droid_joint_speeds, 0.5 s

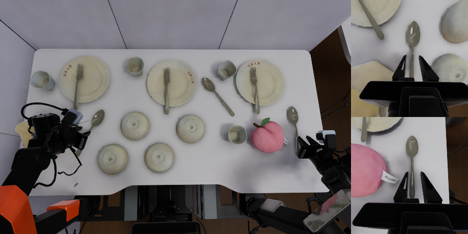R joints -51 96 -37 -1 35 -43, 264 -505 50, 72 1 -69, 3 -100 2, 27. L joints 5 88 -48 24 -13 27, 280 316 55, 43 -20 -88, -43 -90 0, 34. Camera 152 -2 850, 23 -2 -97, 1 -100 2

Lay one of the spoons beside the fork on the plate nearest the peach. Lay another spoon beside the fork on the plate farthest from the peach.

[0.08, 0.11, 0.09, -0.24, -0.04, 0.08, 0.71, -0.02, 0.07, 0.13, -0.21, 0.01, -0.01, 0.64]
